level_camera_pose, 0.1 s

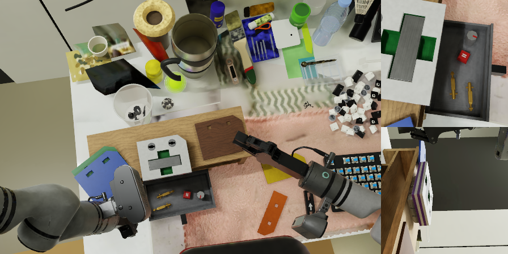R 100 799 197, -88 0 48, 0 -100 0, 28. L -122 916 62, 25 96 9, 33 0 -94, 11. Camera 989, 0 96 27, 100 0 0
R525700299412500548500400500028 L470729266525596509533500406011

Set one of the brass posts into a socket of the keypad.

L471729266526596509533500406010
